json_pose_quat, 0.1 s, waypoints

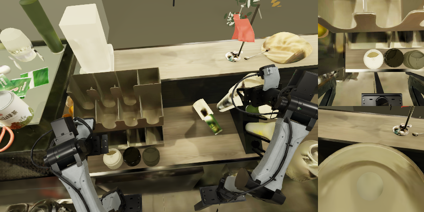R 300 -328 450, 84 16 -51, 19 -98 1, 92. L 189 298 325, 49 2 -87, 1 -100 -2, 98. Camera -101 48 962, 57 -3 -82, -9 -100 -2
{"right": {"position": [0.300, -0.328, 0.450], "rotation": [0.043, -0.866, -0.083, -0.491], "gripper": 0.092}, "left": {"position": [0.189, 0.298, 0.325], "rotation": [0.009, -0.967, -0.002, -0.255], "gripper": 0.098}}

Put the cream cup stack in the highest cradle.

{"right": {"position": [0.300, -0.391, 0.501], "rotation": [0.045, -0.827, -0.041, -0.559], "gripper": 0.070}}
